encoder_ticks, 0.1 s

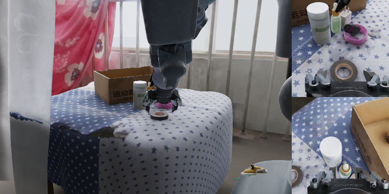R joints 48 65 -112 102 122 -10 19, 518 -36 89, 39 32 -86, 64 -77 0, 36. L joints -21 -34 98 -110 -72 5 -9, 413 82 27, 38 -57 -73, -82 -57 1, 77. Camera 38 789 298, 50 -82 -27, -85 -52 0
2598,2784,774,3213,3431,1937,2260,36,1808,1663,3167,795,1234,2109,1951,77

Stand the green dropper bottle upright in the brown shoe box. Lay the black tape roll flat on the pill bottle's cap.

2569,2788,782,3191,3421,1938,2261,34,1826,1640,3164,821,1230,2097,1945,75
